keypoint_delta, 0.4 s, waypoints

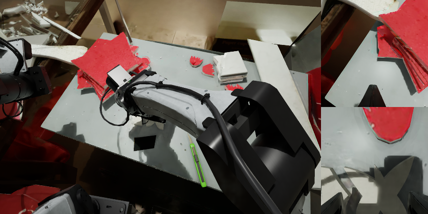R -58 521 276, 9 93 37, 96 2 -28, 66. L -349 365 296, -16 72 67, 97 0 23, 0. Camera 566, -6 87 48, 100 7 0

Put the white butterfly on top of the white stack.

R503511496510504495502499498 L500498501500499500500499500
